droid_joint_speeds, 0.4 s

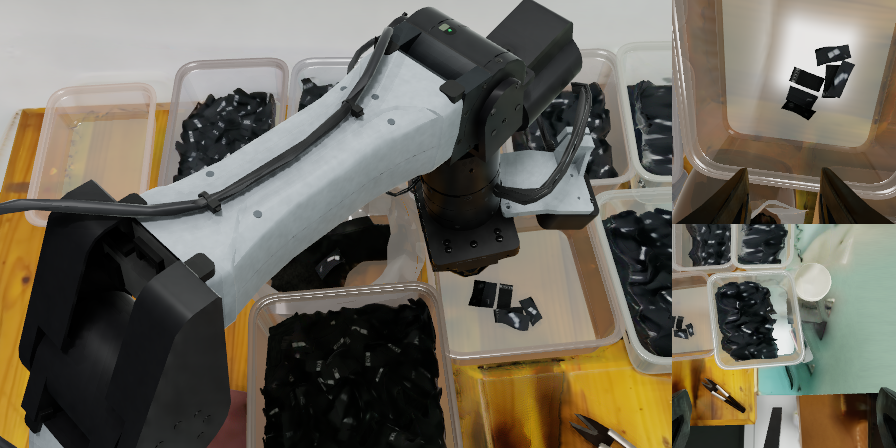R joints -12 77 98 -84 -7 -12, 276 -303 299, 46 3 -89, 3 -100 -1, 98. L joints -41 128 117 -71 0 37, 352 -43 93, 10 -9 -99, -98 -20 -8, 38. Camera -3 -1 703, 52 10 -85, 6 -100 -8

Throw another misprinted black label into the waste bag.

[0.00, 0.00, 0.00, 0.00, 0.00, 0.00, 0.00, -0.01, 0.08, 0.02, 0.01, 0.00, 0.40, 0.60]
